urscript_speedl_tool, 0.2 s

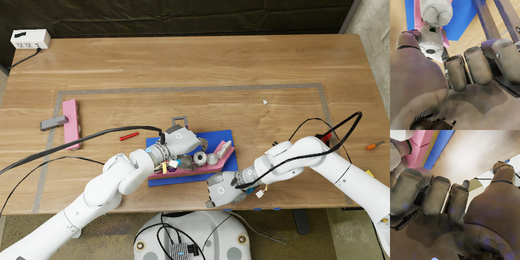R 84 982 216, 3 97 23, 100 -4 2, 51, tips -69 -134 229, -65 -196 230, -31 -146 129, -10 -149 126, 9 -156 117. L 9 914 328, 23 97 0, 41 -10 91, 38, tips -53 141 219, -53 192 221, -20 149 122, 1 151 118, 20 157 110. Camera 1036, 0 91 42, 100 0 0

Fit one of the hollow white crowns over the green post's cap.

speedl(in_tool([0.000, 0.000, 0.000, 0.00, 0.00, 0.00]), a=5) # right
rq_move(111) # right
set_thumb([0.000, 0.000, 0.000]) # right
set_index([0.000, 0.000, 0.000]) # right
set_middle([0.000, 0.000, 0.000]) # right
set_ring([0.000, 0.000, 0.000]) # right
set_little([0.000, 0.000, 0.000]) # right
speedl(in_tool([0.004, -0.006, 0.028, 0.00, 0.00, 0.00]), a=5) # left
rq_move(255) # left
set_thumb([0.000, 0.000, 0.000]) # left
set_index([0.000, 0.000, 0.000]) # left
set_middle([0.000, 0.000, 0.000]) # left
set_ring([0.000, 0.000, 0.000]) # left
set_little([0.000, 0.000, 0.000]) # left
